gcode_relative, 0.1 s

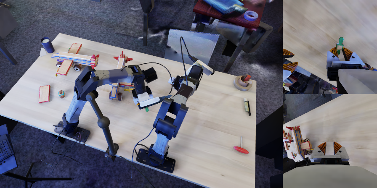R 411 -234 134, 48 37 -79, -3 -90 -44, 35. L 288 -90 64, -3 -22 -98, -55 82 -16, 30. Camera -246 -248 1037, 51 17 -85, 32 -95 0

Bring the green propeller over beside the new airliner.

T1 G91 G1 X-0.5 Y0.1 Z0.1 A-0.1 B0.1 C0.1 S35.3
T2 G91 G1 X-2.3 Y2.5 Z-2.6 A1.4 B-0.4 C-0.6 S0.0
